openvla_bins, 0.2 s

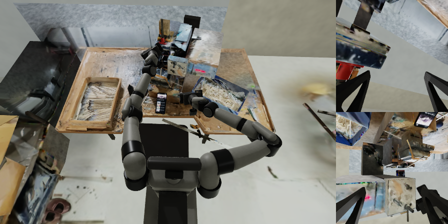R 125 -117 1077, -17 -46 87, -98 17 -10, 89. L -108 -414 1138, -16 -69 71, -85 46 26, 89. Camera 1192, -1 -52 -86

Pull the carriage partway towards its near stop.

128 128 128 128 128 128 252 130 125 129 128 128 128 254
